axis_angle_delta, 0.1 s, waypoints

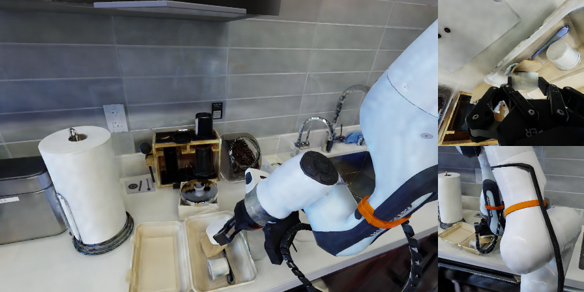R 564 237 72, 52 17 -84, -31 95 1, 58. Camera 246 501 550, 71 -53 -46, -58 -81 3

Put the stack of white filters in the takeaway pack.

position: 1.2 1.5 -0.3; rotation: 0.13 -0.66 0.74 2.6; gripper: 8.8
